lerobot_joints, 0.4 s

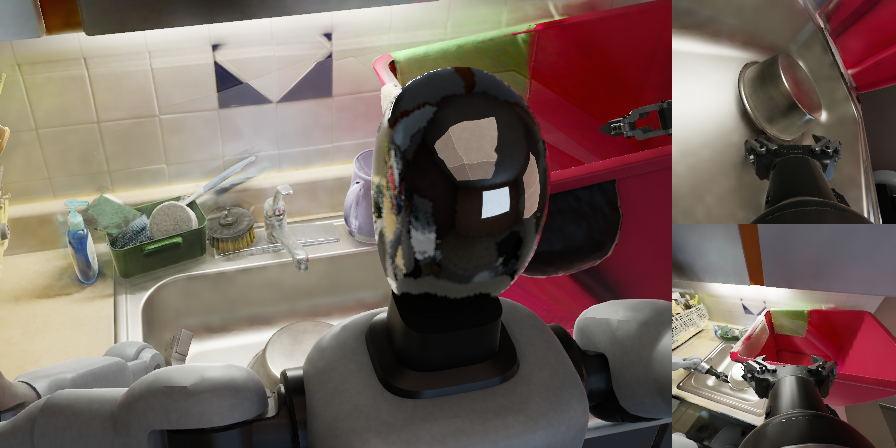R joints -19 -81 -4 122 123 -33 -47, 301 -357 638, 79 19 -58, 24 -97 1, 102. L joints 15 -28 64 -88 -90 31 32, 378 111 46, 0 -79 -61, -45 -55 70, 101. Camera -513 212 1222, 75 -16 -64, -21 -98 0
{"right_j1.pos": -19.0, "right_j2.pos": -80.6, "right_j3.pos": -3.5, "right_j4.pos": 122.3, "right_j5.pos": 123.1, "right_j6.pos": -33.1, "right_j7.pos": -46.6, "right_grip.pos": 100, "left_j1.pos": 15.0, "left_j2.pos": -28.2, "left_j3.pos": 63.6, "left_j4.pos": -88.1, "left_j5.pos": -90.5, "left_j6.pos": 31.1, "left_j7.pos": 31.8, "left_grip.pos": 99}

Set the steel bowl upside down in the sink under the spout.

{"right_j1.pos": -19.0, "right_j2.pos": -80.6, "right_j3.pos": -3.5, "right_j4.pos": 122.3, "right_j5.pos": 123.1, "right_j6.pos": -33.1, "right_j7.pos": -46.6, "right_grip.pos": 100, "left_j1.pos": 10.9, "left_j2.pos": -25.4, "left_j3.pos": 66.3, "left_j4.pos": -93.7, "left_j5.pos": -84.4, "left_j6.pos": 30.6, "left_j7.pos": 27.1, "left_grip.pos": 100}
